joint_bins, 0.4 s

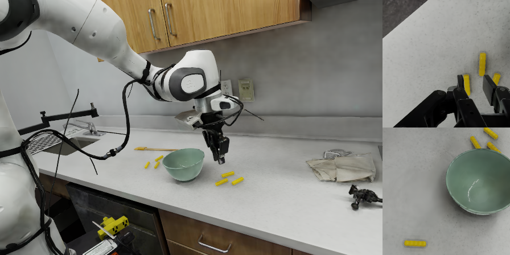R joints -8 3 5 -130 -3 133 12, 529 -33 121, 1 -3 -100, 20 98 -3, 30. Camera 118 -556 467, 50 80 -32, 80 -57 -17

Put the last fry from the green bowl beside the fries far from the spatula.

129 128 128 128 127 129 130 87
